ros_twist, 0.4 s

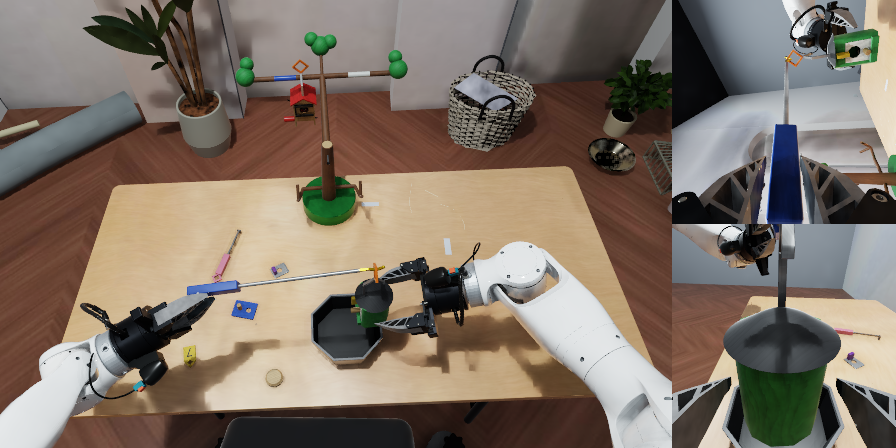R 403 -83 150, -5 94 -35, 100 5 0, 75. L 374 207 243, 47 -86 21, 20 -13 -97, 22. Camera 5 -15 974, 57 1 -82, 1 -100 -1

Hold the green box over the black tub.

right_twist: {linear: {x: 0.000, y: 0.014, z: -0.004}, angular: {x: 0.01, y: 0.00, z: 0.00}}
right_gripper: {position: 0.034}
left_twist: {linear: {x: 0.000, y: 0.000, z: 0.000}, angular: {x: 0.00, y: 0.00, z: 0.00}}
left_gripper: {position: 0.000}
